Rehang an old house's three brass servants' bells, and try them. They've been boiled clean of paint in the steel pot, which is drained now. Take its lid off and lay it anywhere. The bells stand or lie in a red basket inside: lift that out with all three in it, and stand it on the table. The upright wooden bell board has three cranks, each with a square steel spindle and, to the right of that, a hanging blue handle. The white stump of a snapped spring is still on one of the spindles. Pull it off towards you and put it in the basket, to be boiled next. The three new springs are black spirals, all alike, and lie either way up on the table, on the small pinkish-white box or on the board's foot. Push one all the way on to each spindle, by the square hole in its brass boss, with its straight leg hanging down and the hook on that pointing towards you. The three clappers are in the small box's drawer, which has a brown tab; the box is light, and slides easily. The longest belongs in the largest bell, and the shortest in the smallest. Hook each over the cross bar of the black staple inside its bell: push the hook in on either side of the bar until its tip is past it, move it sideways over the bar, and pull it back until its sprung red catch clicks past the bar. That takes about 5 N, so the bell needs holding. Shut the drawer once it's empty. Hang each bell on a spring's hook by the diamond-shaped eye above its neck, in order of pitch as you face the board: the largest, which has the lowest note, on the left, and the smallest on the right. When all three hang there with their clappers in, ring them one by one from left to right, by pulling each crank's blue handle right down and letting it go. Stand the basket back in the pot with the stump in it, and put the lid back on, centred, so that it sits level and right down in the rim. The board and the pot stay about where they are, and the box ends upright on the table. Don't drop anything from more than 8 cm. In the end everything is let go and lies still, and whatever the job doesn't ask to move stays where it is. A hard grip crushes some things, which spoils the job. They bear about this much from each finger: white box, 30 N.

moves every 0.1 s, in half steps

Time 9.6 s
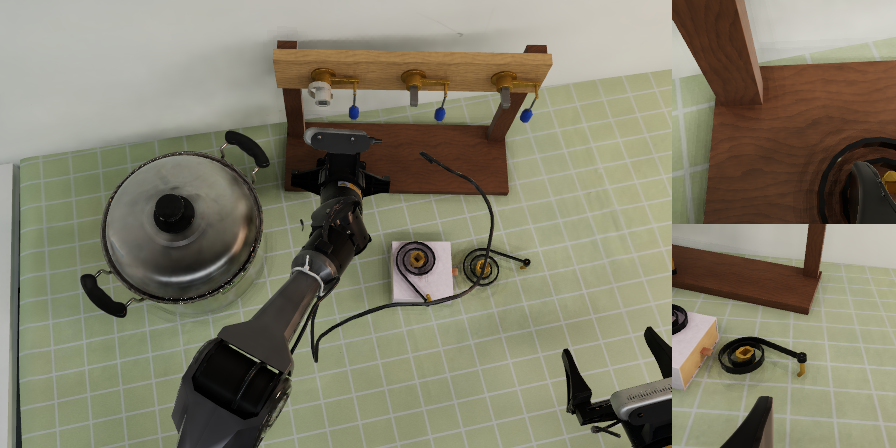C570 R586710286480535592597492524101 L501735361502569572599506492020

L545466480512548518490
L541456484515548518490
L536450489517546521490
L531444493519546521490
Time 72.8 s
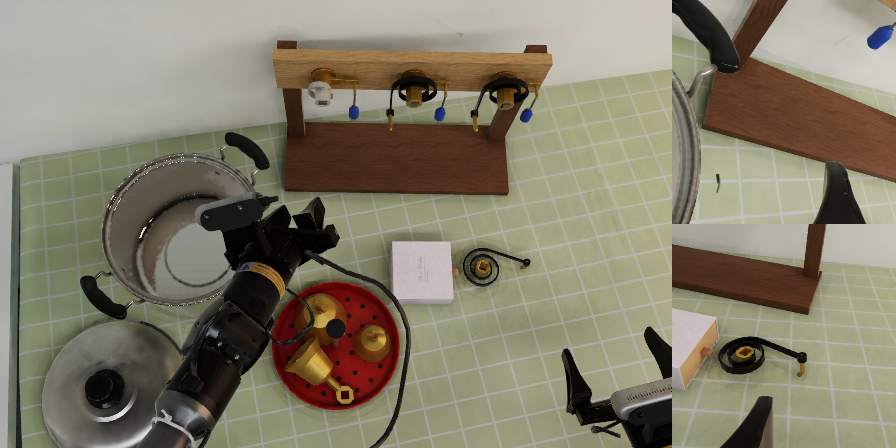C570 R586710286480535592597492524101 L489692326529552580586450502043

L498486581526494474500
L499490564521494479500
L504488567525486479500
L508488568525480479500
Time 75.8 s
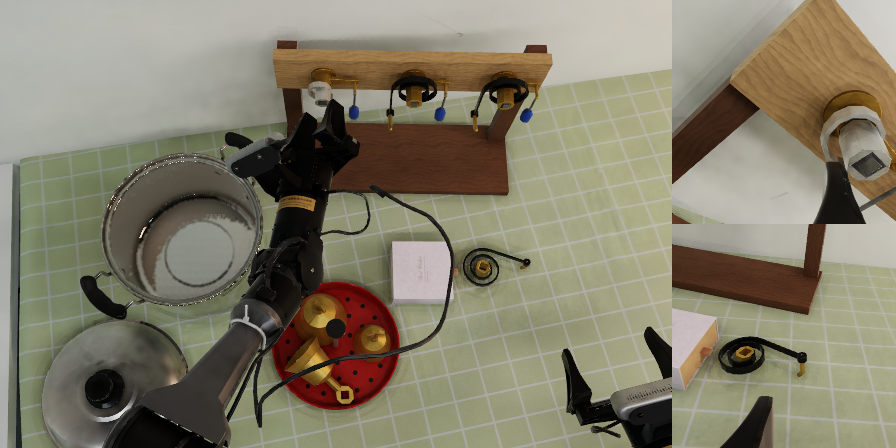C570 R586710286480535592597492524101 L495689358516514598570429498043

L502512541
L501512536
L499510522
L497510510
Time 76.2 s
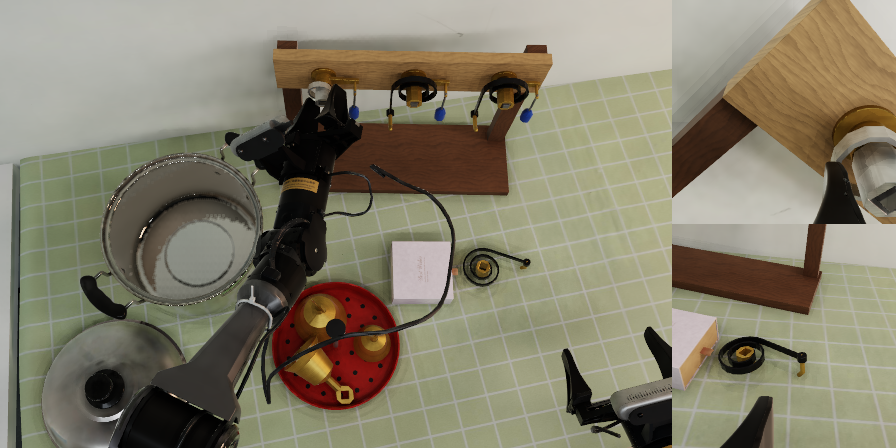C570 R586710286480535592597492524101 L495690363516514598571429498043

L497506504496500501460
L498506502496500499460
L496506501496500499474
L498502500498502500481
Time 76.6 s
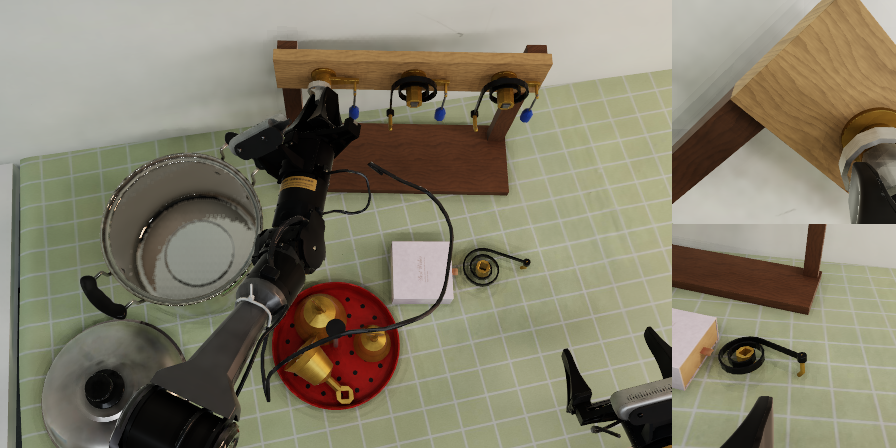C570 R586710286480535592597492524101 L495690364516514598571430499020

L500502498498502500481
L500502498498502500481
L504502488
L507500477
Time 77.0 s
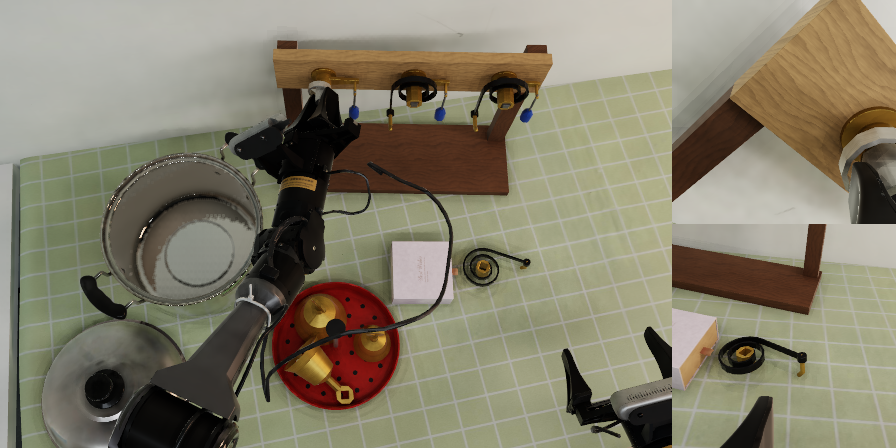C570 R586710286480535592597492524101 L495690363516515598571429499020

L505502468
L503502464
L502502474
L502502476
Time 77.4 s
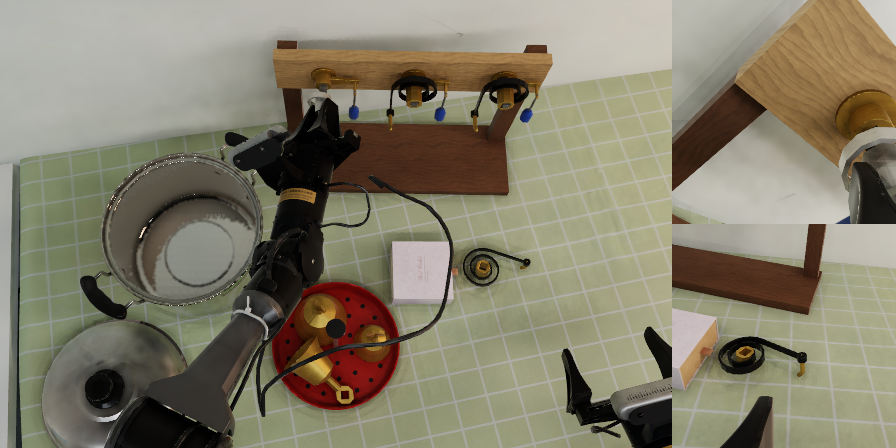C570 R586710286480535592597492524101 L495690359517516597571430499020

L501502478
L502502476
L501500482
L501500482
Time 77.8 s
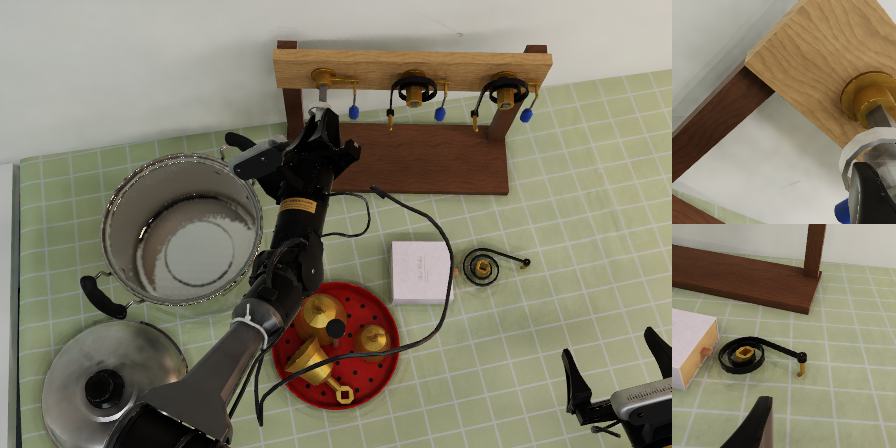C570 R586710286480535592597492524101 L495692356517517597572430500020

L501492482
L499486478505498497490
L499482482507498497490
L498480490507498497490
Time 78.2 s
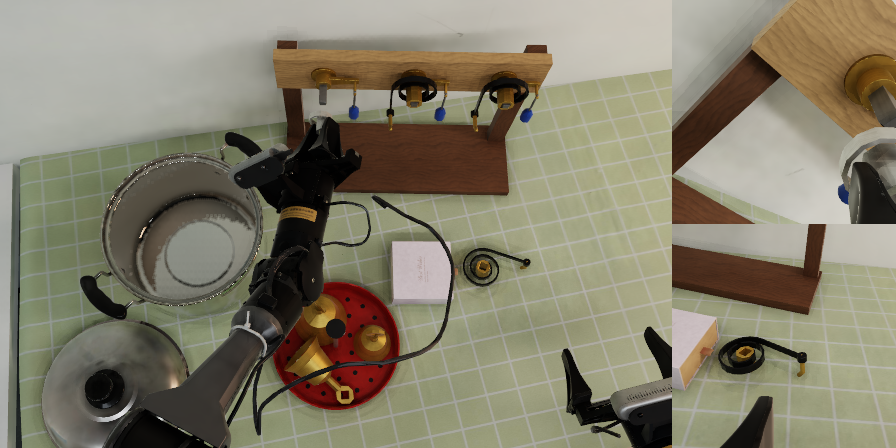C570 R586710286480535592597492524101 L495693354517518597572431500020

L497480493507498497490
L499482496505498497490
L499482496505498497490
L499482496507498497490
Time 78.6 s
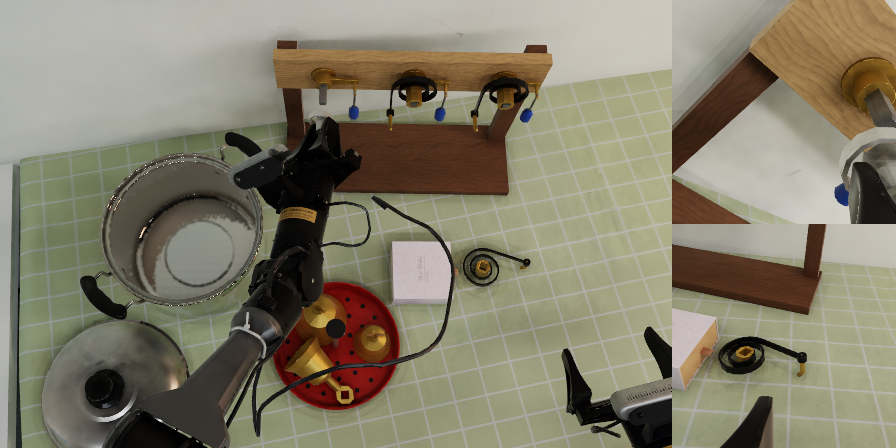C570 R586710286480535592597492524101 L495692354517517597572430500020

L499486496
L498492498
hold
hold
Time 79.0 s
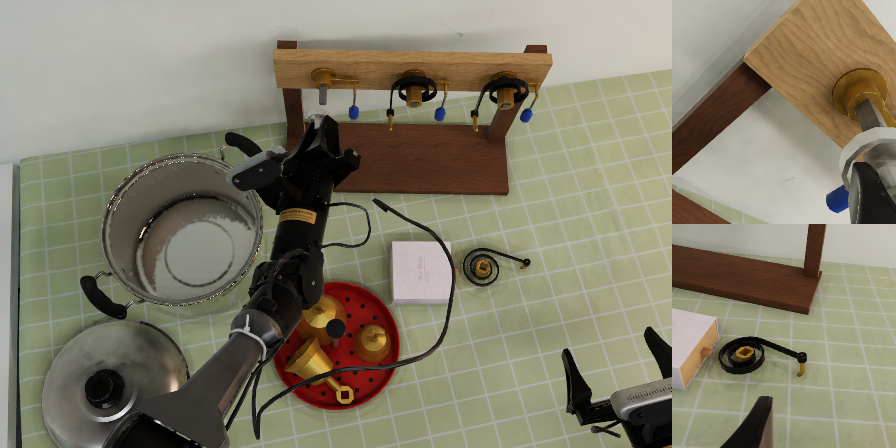C570 R586710286480535592597492524101 L495691353516515598571429499020

hold
hold
L506502487502506512490
L512504471504512525490
L518506458507518535490
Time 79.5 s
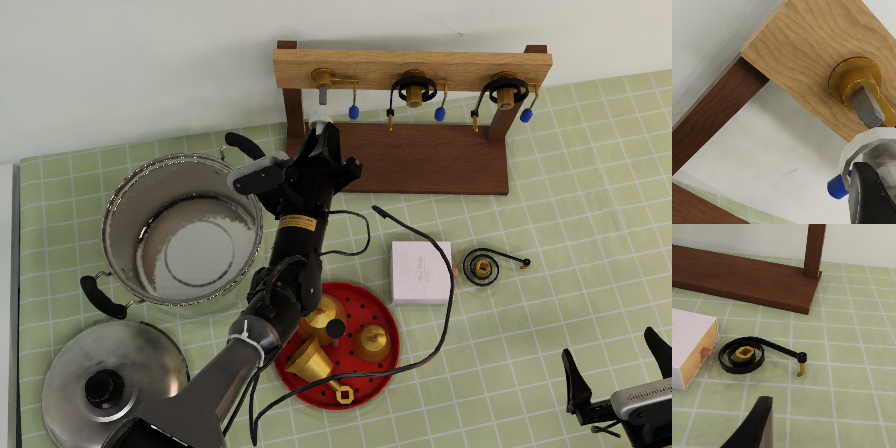C570 R586710286480535592597492524101 L496691351519515597575434496020

L523508451510520544490
L524508449511522546490
L524510447511524546490
L524510447511524546490
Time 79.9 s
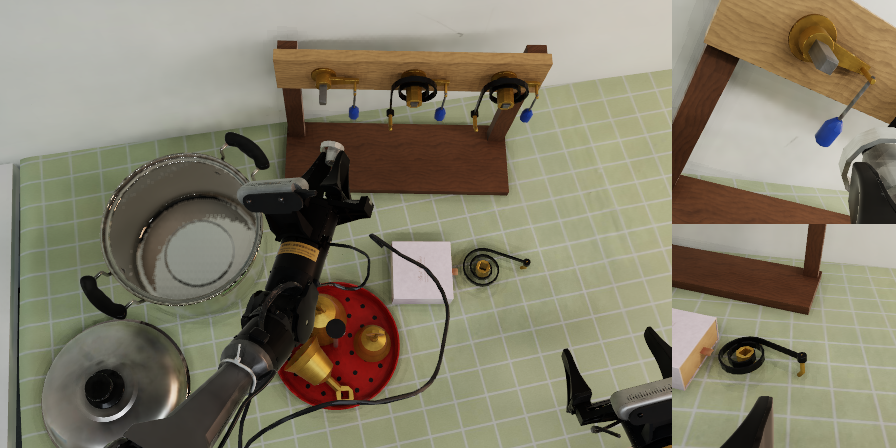C570 R586710286480535592597492524101 L499693342528516595587454482020

L524510447513524546490
L522510447513526546490
L522510447514526544490
L520512446514526544490
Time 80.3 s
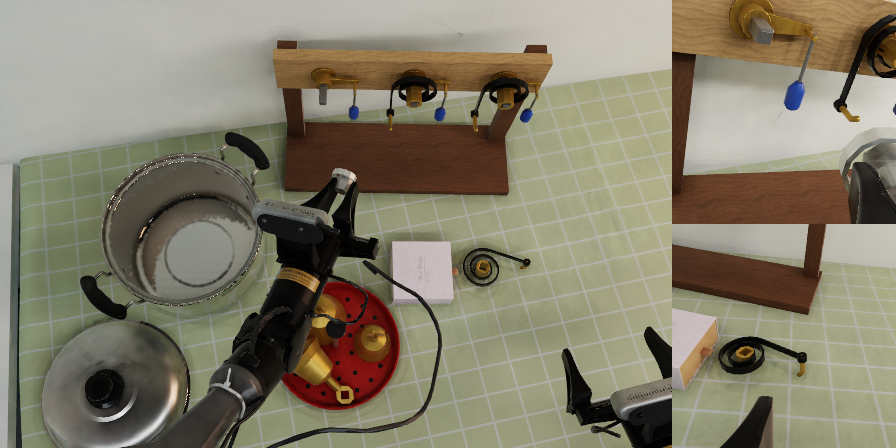C570 R586710286480535592597492524101 L503694332538518591591478466020

L520514446512524544490
L520514446513524546490
L518516448511526546490
L518520448511526546490
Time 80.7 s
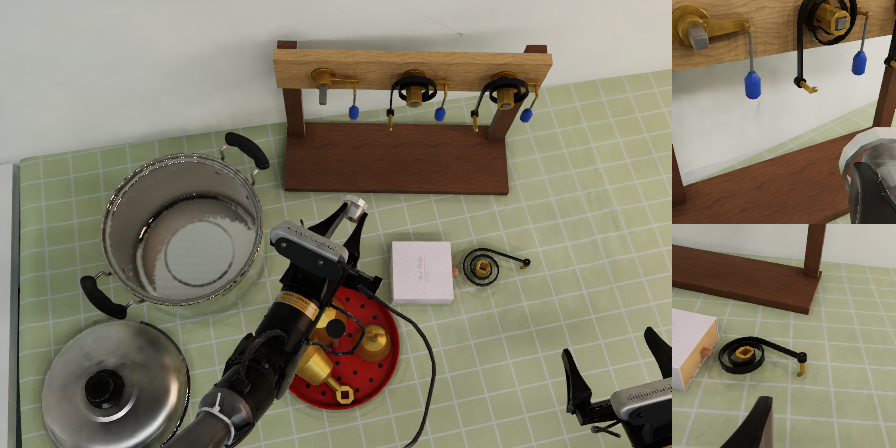C570 R586710286480535592597492524101 L506695323546521586588503452020

L516524448509526546490
L516526448509526546490
L516526448509526546490
L516526448509526546490
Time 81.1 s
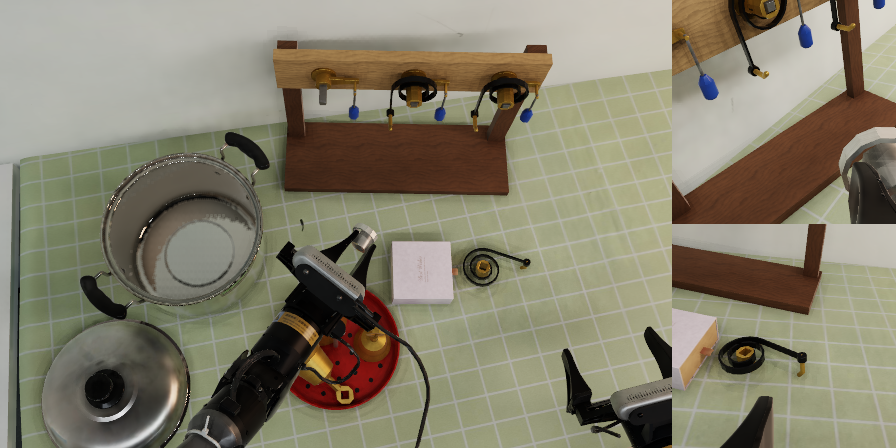C570 R586710286480535592597492524101 L508698314554527580576526440020

L514526447509526546490
L512528449509526546490
L512530449509526546490
L511530451510526544490
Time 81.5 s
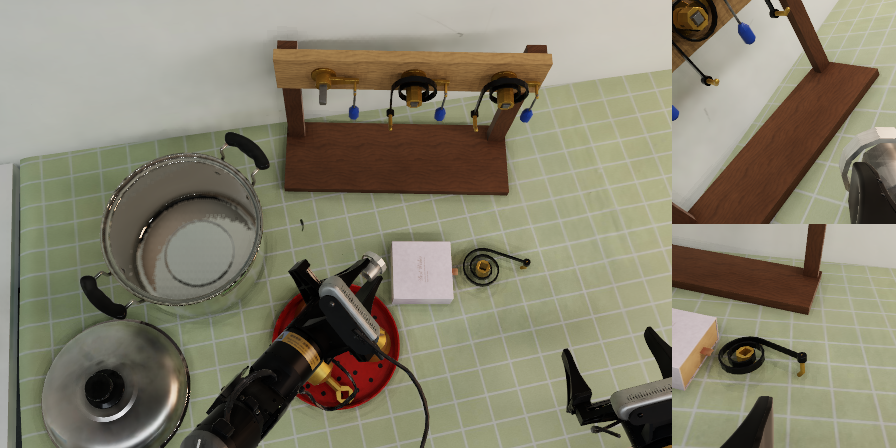C570 R586710286480535592597492524101 L511701306558536573557547432020

L511530451510526544490
L509532453510526544490
L507532454509528546490
L504534456510528544490
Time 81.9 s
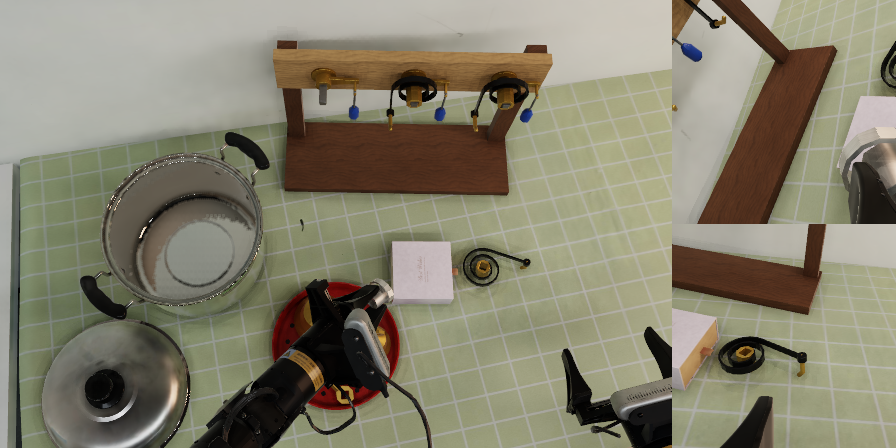C570 R586710286480535592597492524101 L513704298560544566533562429020

L504534458510528544490
L502536460512528544490
L499538464512526544490
L497538465512526544490
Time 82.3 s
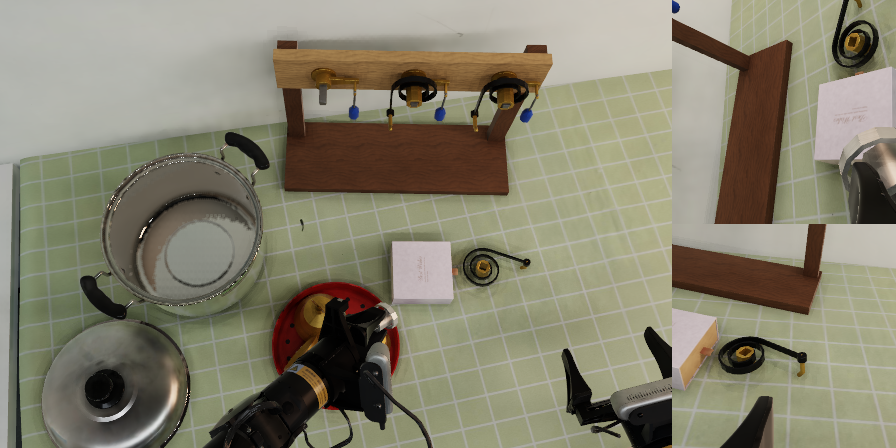C570 R586710286480535592597492524101 L514708291560553560505572431020

L497538467510526544490
L494540471508526544490
L494540473508526544490
L493540477510528544490
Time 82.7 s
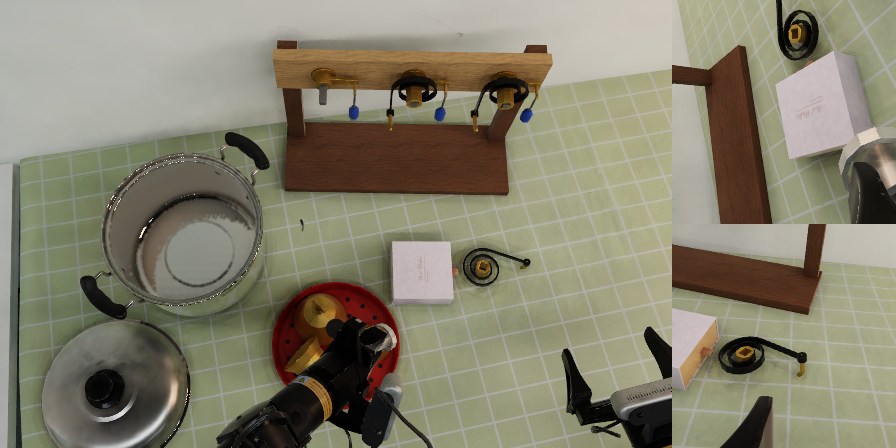C570 R586710286480535592597492524101 L513714286555563554477574437020

L495538479510530542490
L494538483510530542490
L494540485508528544490
L492544489505528545490
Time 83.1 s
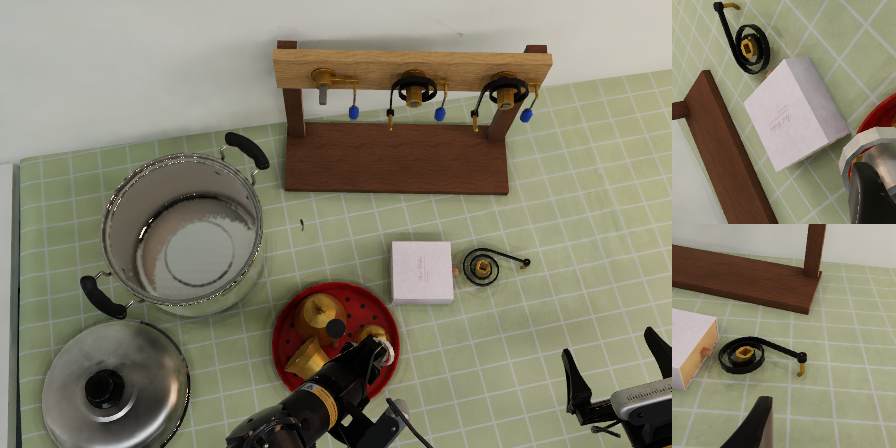C570 R586710286480535592597492524101 L512718282550571549452570448020

L492546489505528545490
L491546491505530545490
L491546491503530545490
L489544492503530545490
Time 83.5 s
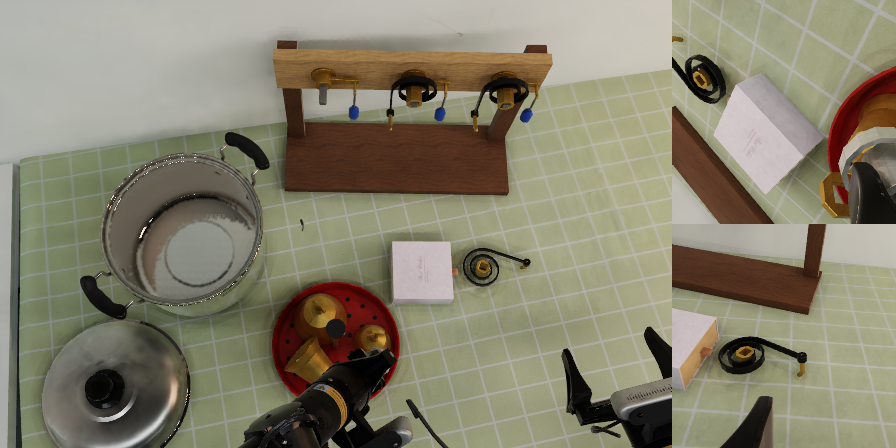C570 R586710286480535592597492524101 L512724281541579545429559462020

L489544494503530545490
L489542494503530545490
L488540496503528545490
L488532498501520535490
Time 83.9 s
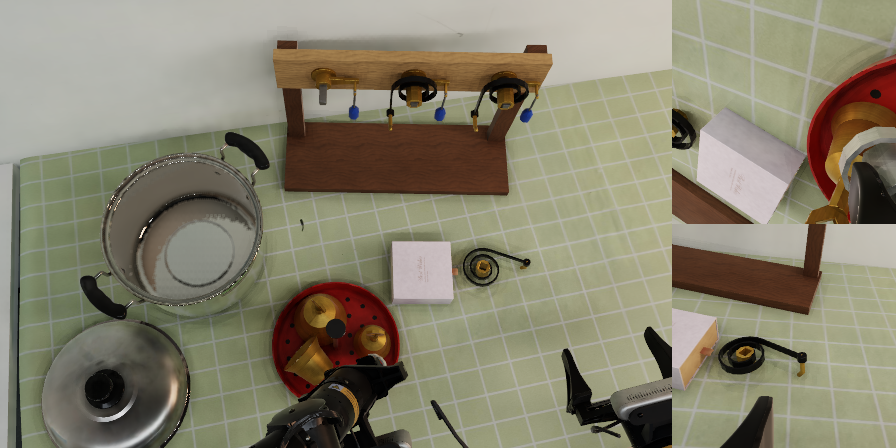C570 R586710286480535592597492524101 L511728279531586541413543477020

L488528500502518531490
L490528501500518530490
L490528499501518533490
L490524499500512524490
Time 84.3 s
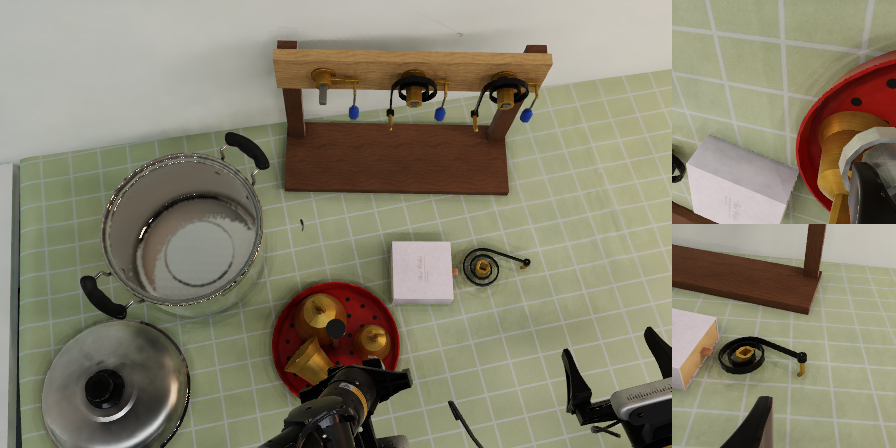C570 R586710286480535592597492524101 L510731279524589540406532486020

L488524498500514526490
L488526500500516528490
L488522500500514526490
L488518500499508518490
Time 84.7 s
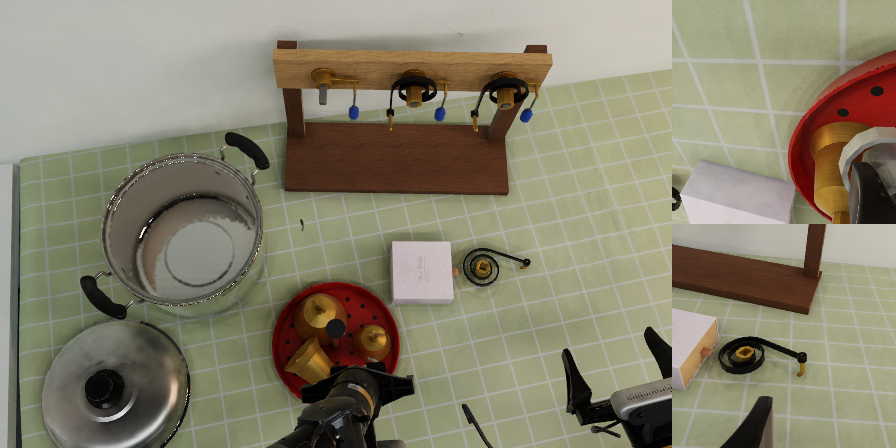C570 R586710286480535592597492524101 L510733279519590539403523494020

L490514501498502512490
L492512501499500510490
L492512501497500510490
L492510501497500510490
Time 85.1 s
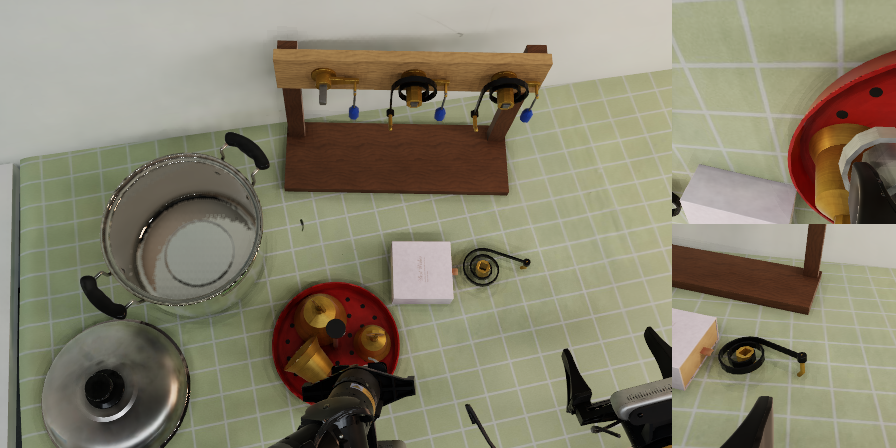C570 R586710286480535592597492524101 L510734279517590539402521496020

L492508501497498506490
L494506499
L496504499
hold
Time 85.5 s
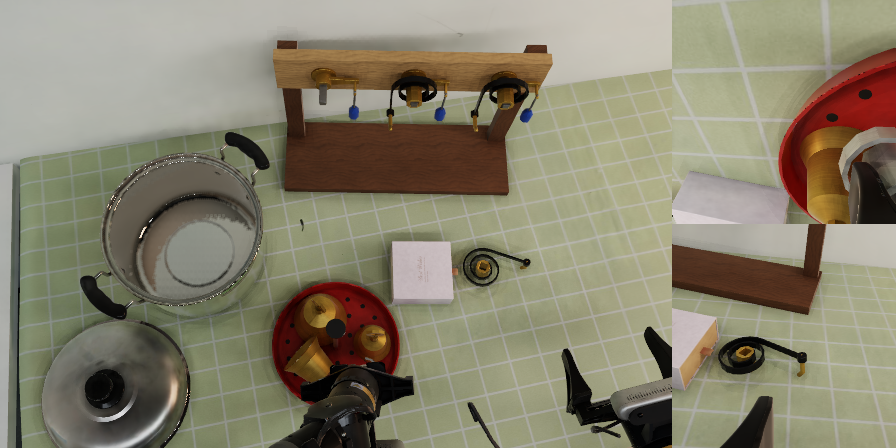C570 R586710286480535592597492524101 L509734279515591538402518496020

hold
hold
L498512502
L495520503
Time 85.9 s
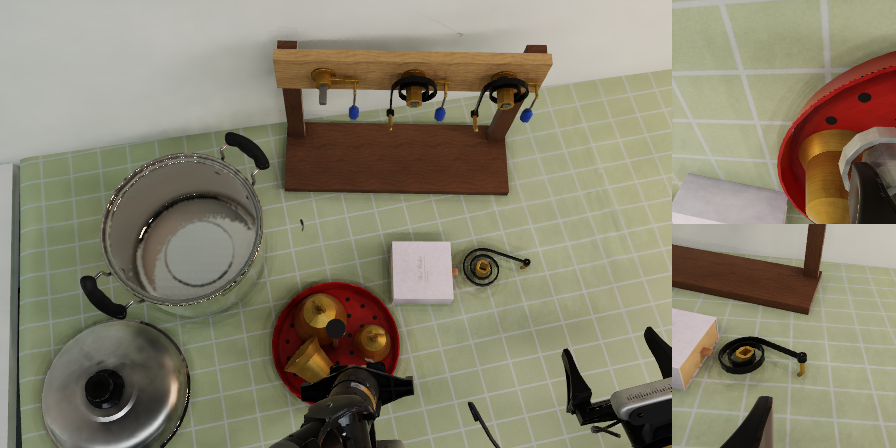C570 R586710286480535592597492524101 L509735279515591538402518495020

L495520503
L495518503
L497518504
L498520502
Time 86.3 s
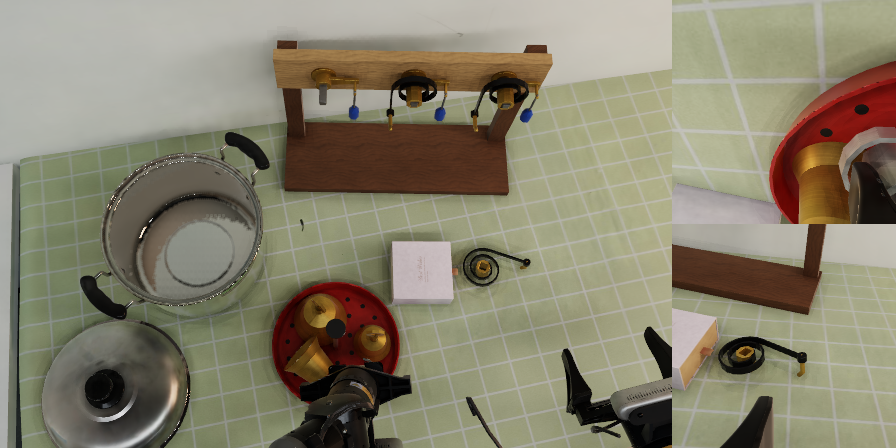C570 R586710286480535592597492524101 L509738279514592538402518494020

L498516502
L498516500
L498516500
L498514500
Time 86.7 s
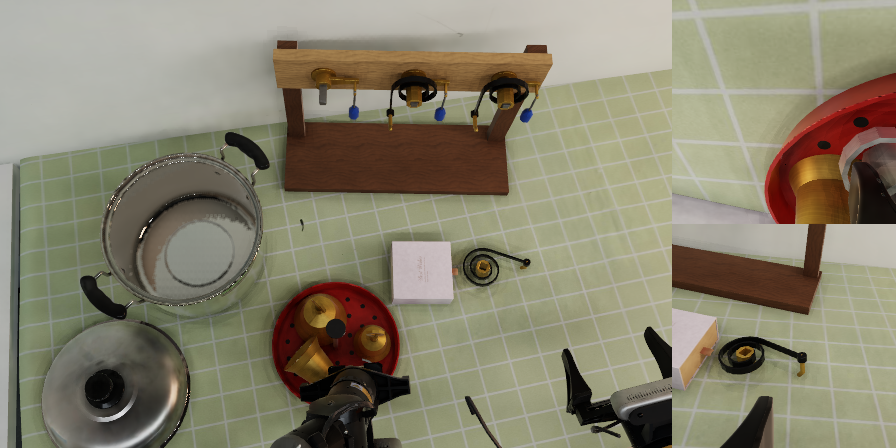C570 R586710286480535592597492524101 L508740280514591538402518494020

L500508500
L500504500500500500514
L498502500500500500514
L498502500502500500511
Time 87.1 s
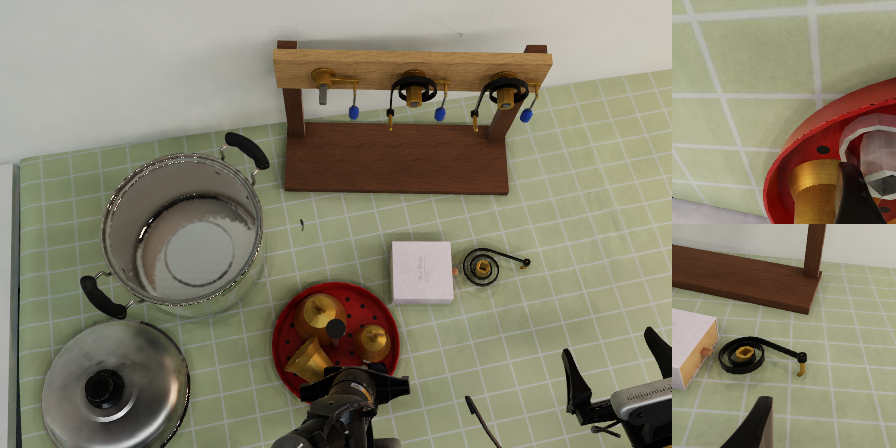C570 R586710286480535592597492524101 L508741280514591538402518494032

hold
hold
hold
hold
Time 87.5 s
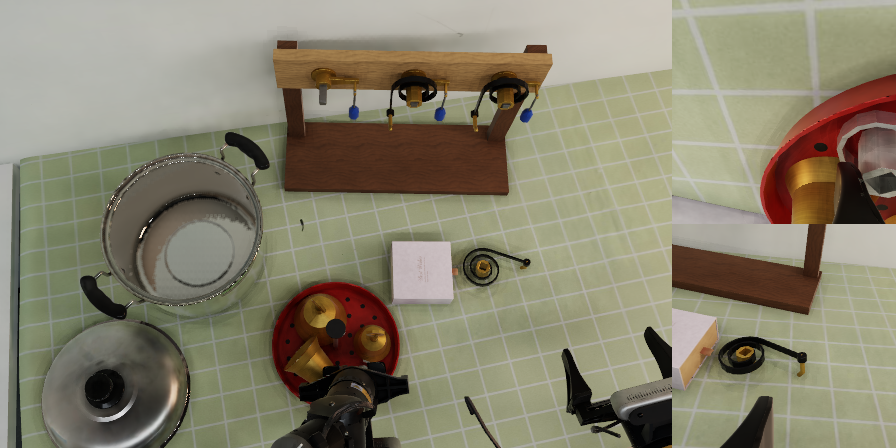C570 R586710286480535592597492524101 L508741280514591539402518494033

hold
hold
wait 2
L499478492
L498454484
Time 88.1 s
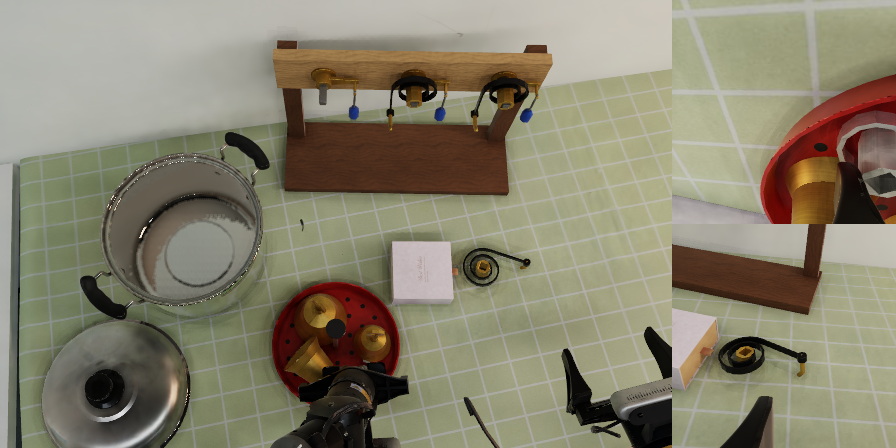C570 R586710286480535592597492524101 L508740279514591539402518494033

L495440477500502500500
L493436477
R499502506489504506500 L498454486
R500506512480510515500 L501472494
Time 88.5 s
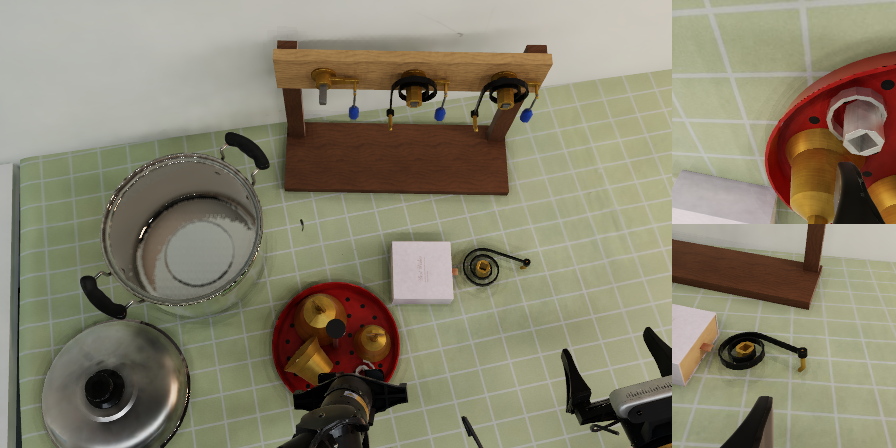C570 R586711286480538590597494524101 L507733277514591538402517495033

R499504518474516524500 L503484496
R499500522475522533500 L504488499
R499500522478524537476 L506488499
R499500522480526540476 L506488499
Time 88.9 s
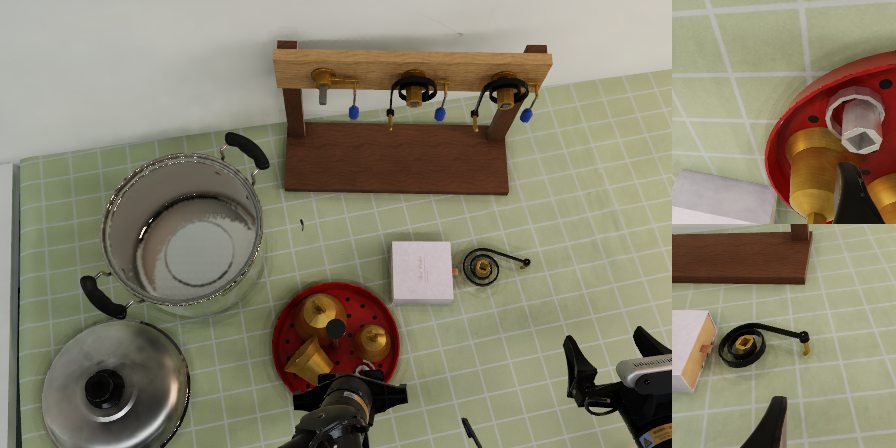C570 R586713288483549586599512512084 L507732276514591538402518495033

R499502520480526540488 L504490501
R499502522480528540500 L502494500
R497504522478528539500
R496504524476528537500
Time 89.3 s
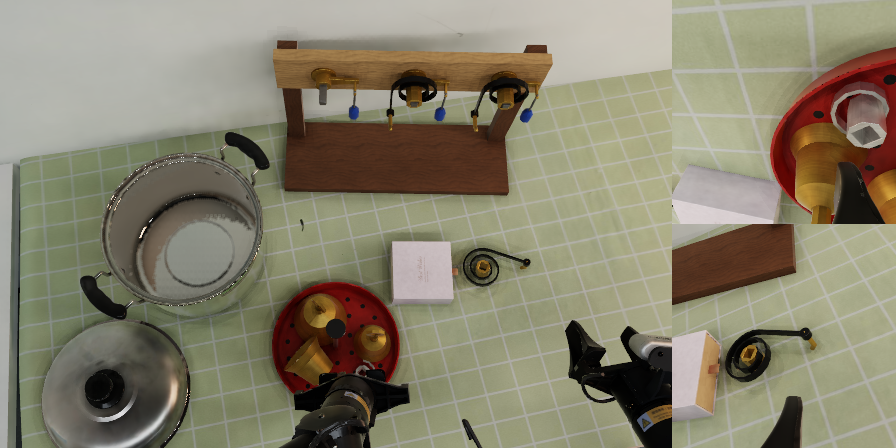C570 R586715291485557581594533495077 L507731276515591539402518495033

R495506523474528537500
R492508525475528535500
R490510525473528534500
R490510527473528532500
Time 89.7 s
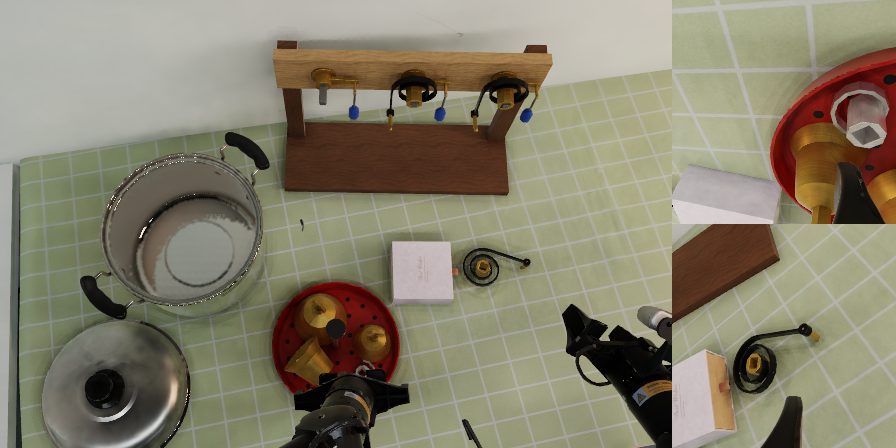C570 R585717294485567573584547474077 L507731276515591539402518495033

R486510526473528532500
R484514524473528532500
R482516524473528532500
R480516523471528532500
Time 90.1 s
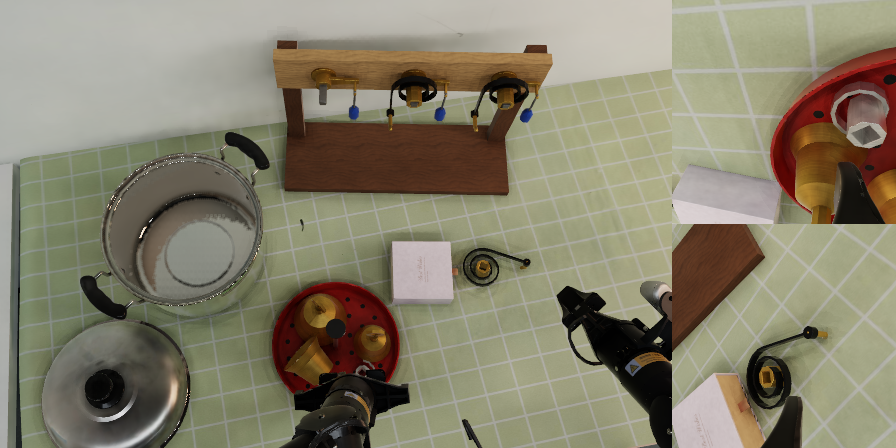C570 R582719298483574565570556455077 L507731276515591539402518495033

R478514523473530534500
R479514521473530534500
R479514519473530532500
R477514519471532532500
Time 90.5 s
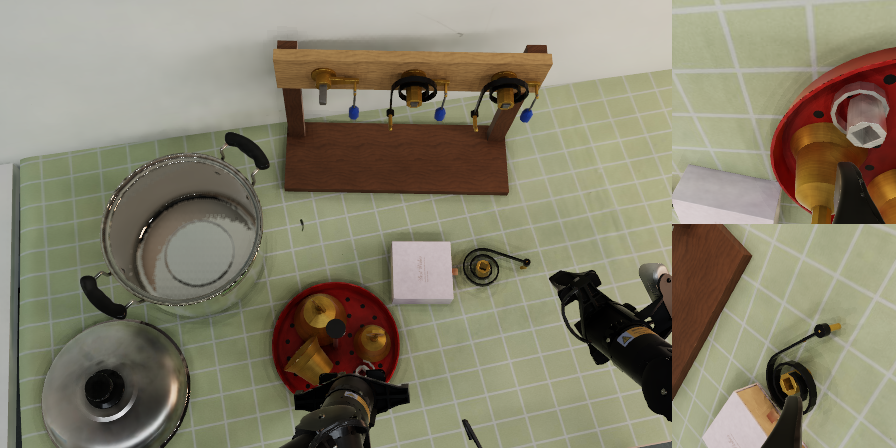C570 R579721302479579557550559436077 L507731276515591539402518495033

R477516519471532532500
R477516519471532532500
R475518519471530532500
R475518519471532532500
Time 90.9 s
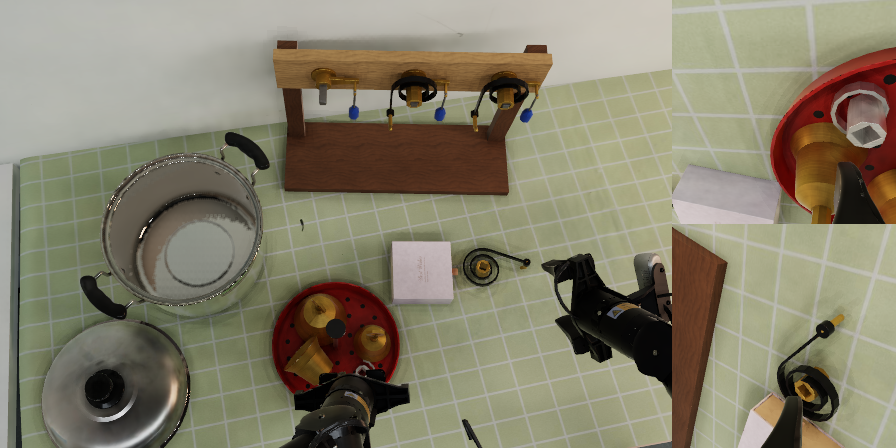C570 R576724306475584548528554420077 L507731276515591539402518495033

R473516518469530532500
R473518518469530532500
R471518518469530532500
R471518516469530532500
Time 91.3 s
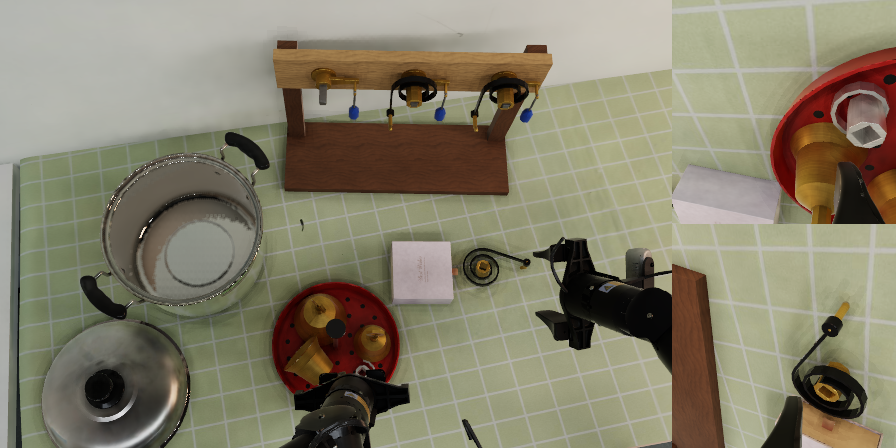C570 R572727309469586539505543410077 L507731276515591539402518495033

R469518518469530532500
R469518518469530534500
R469516518469532534500
R469514518469530532500
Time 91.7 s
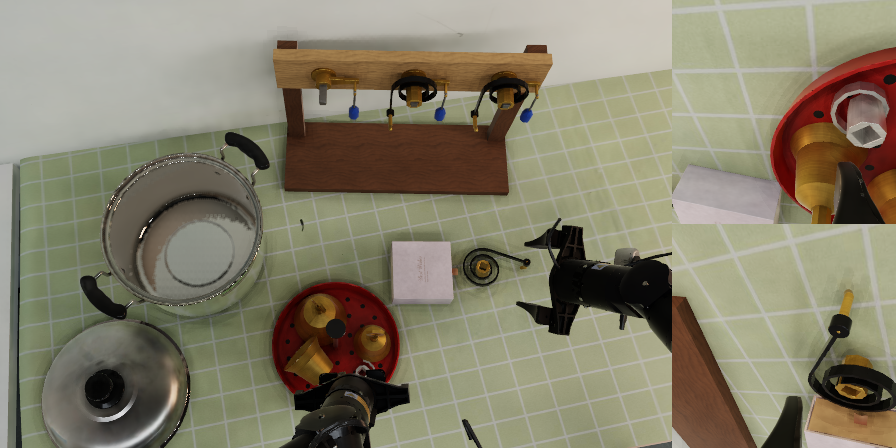C570 R568730313461586532483528405077 L507731276515591539402518495033

R476510511478520523500
R478508509481518521500
R481508507481516519500
R480506509481518519500
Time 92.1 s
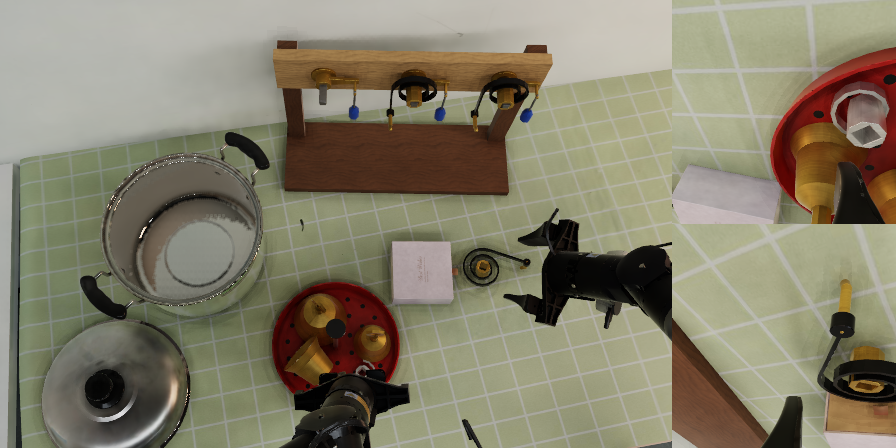C570 R565732315456585529471516406077 L507731276515591539402518495033

R483504508484516516500
R483504506485514516500
R483504508485514516500
R481506507483514518500
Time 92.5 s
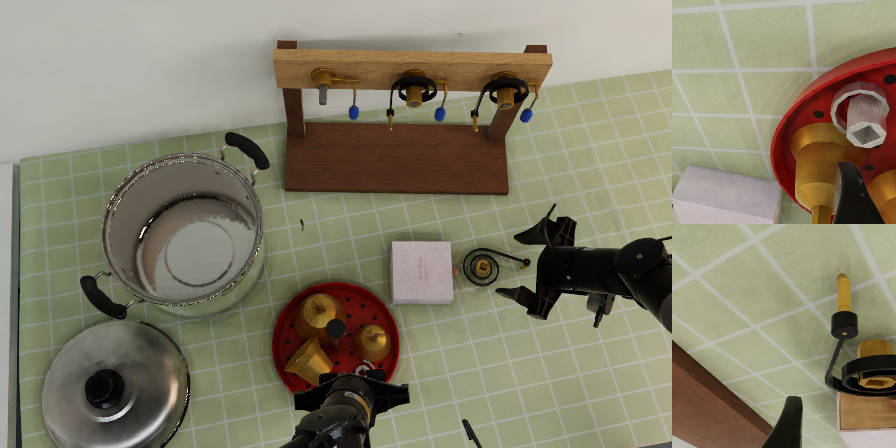C570 R563733317452584527462508408077 L507731276515591539402518495033

R485502504488510514500
R490500501491506509500
R492498499495502505500
R494500497495502505500
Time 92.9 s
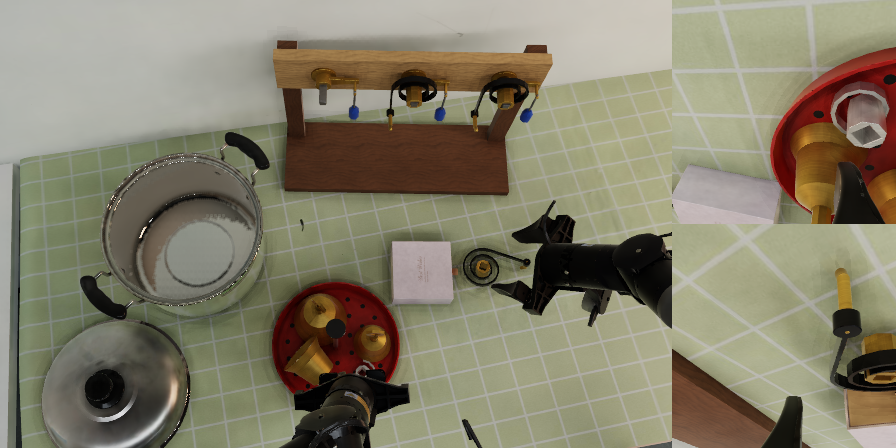C570 R562733318451583526459504409077 L507731276515591539402518495033

R495500495495500505500
R495500495495500503500
R494500497
hold
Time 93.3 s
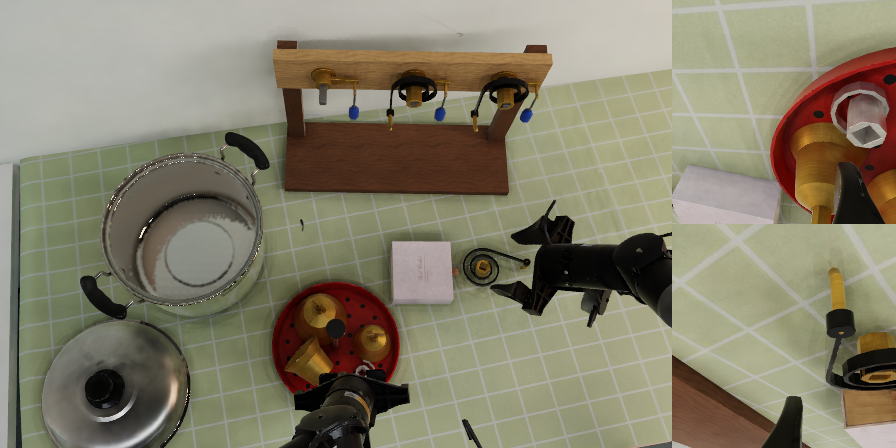C570 R562733317450583525458502409077 L507731276515591539402518495033

hold
hold
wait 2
R484516498500496502500 L483488504501492494500
R472532496500492502500 L465476507504484488500
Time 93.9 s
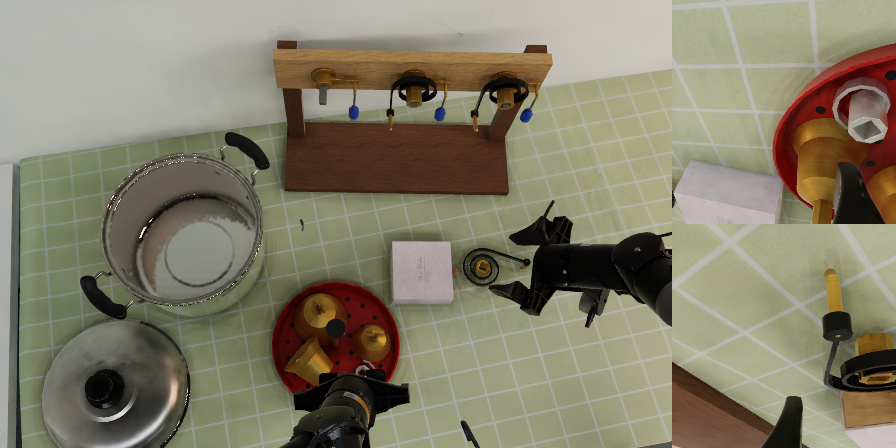C570 R560734317448582524459500409077 L507729277516590540402520494033

R467540501500492502500 L442466510505474482500
R473542506 L428462510505466479500
R485530508 L445472506505472482500
R489526508 L447472504505470481500
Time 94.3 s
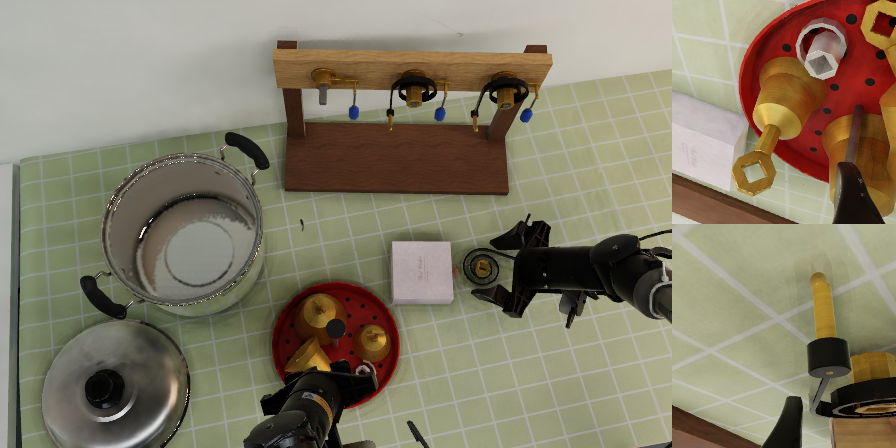C570 R555740317446582521461498408077 L497723278518587546407530480033

R488526510 L439466505507466479500
R493520509 L450474507505474482500
R497512508 L448474507507472483500
R501504506 L439468505509470479500
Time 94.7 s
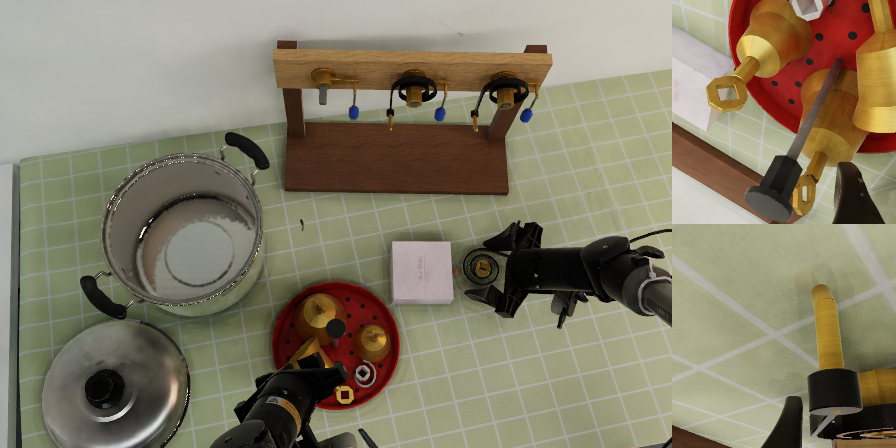C570 R554743318446582521461498408077 L488717279519583553414540468033

R503502505 L451476503507474483500
R503500505505500497460 L449474505507472483500
R505502505505500497460 L443470504507468479500
R504502503502500498460 L431464504510462475500
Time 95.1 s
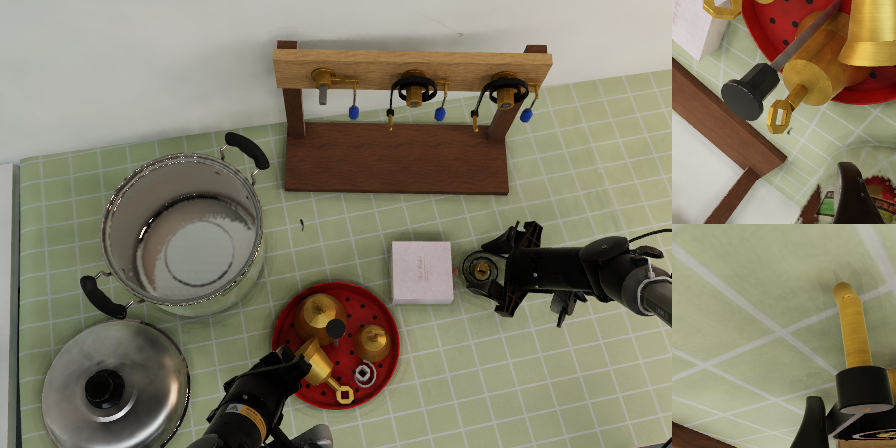C570 R554743318447582522461500408061 L479710280519577561426551457033

R504500501502500498460 L427464501510458475500
R502500500500500498460 L429464502510458475500
R502500500500500498460 L429464500510458475500
L430466498510458475500
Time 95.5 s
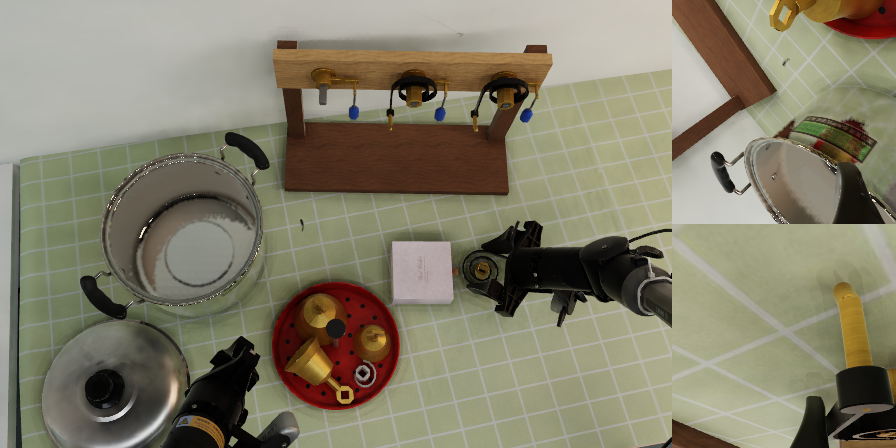C570 R554743319447582522461500408061 L468702281514570570445565447033

L432466498512458475500
R502486500 L432464496512458475500
R504472501 L434464496512458475500
R504462501 L434464496512456475500
